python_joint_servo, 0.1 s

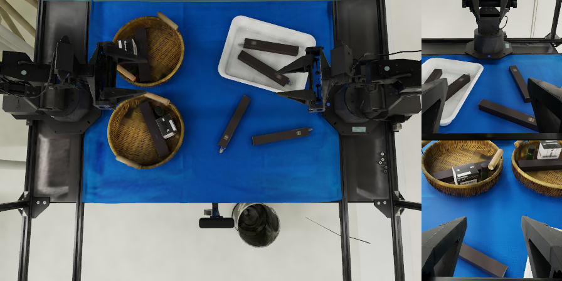R joints 1 -50 61 0 9 0, -5 -170 256, -1 94 -34, 100 1 1, 47. L joints 0 -54 68 1 -15 -2, -3 172 301, -1 -100 2, -100 1 0, 70. Camera -235 11 958, 12 -1 -99, 0 -100 1
right.servo_j([0.026, -0.878, 1.061, 0.004, 0.159, -0.004])
right.gripper.move(0.047)
left.servo_j([0.001, -0.939, 1.185, 0.020, -0.260, -0.027])
left.gripper.move(0.070)

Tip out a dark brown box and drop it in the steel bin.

right.servo_j([0.008, -0.775, 0.965, 0.127, 0.329, -0.138])
right.gripper.move(0.046)
